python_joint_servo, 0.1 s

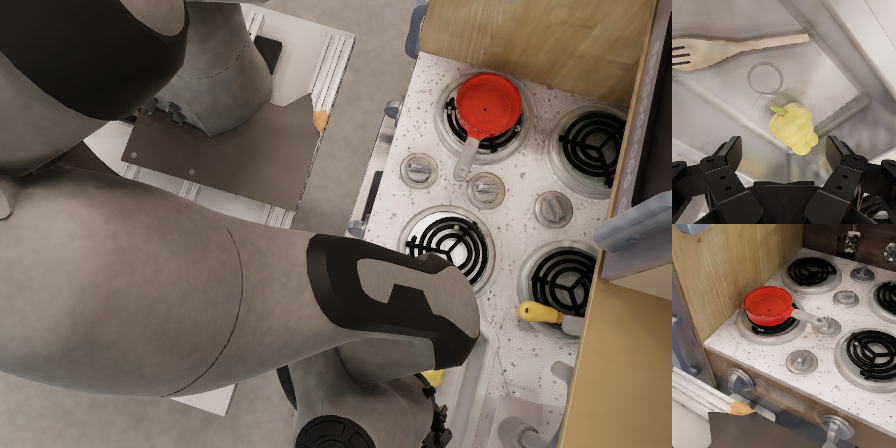R joints -87 36 38 -141 3 168 33, 373 -288 81, 27 25 -93, -70 71 -2, 74. Camera 261 -302 909, -7 21 -98, 95 31 0
arm.servo_j([-1.513, 0.628, 0.657, -2.453, 0.055, 2.930, 0.576])
arm.gripper.move(0.074)

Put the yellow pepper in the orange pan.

arm.servo_j([-1.515, 0.623, 0.660, -2.463, 0.057, 2.924, 0.578])
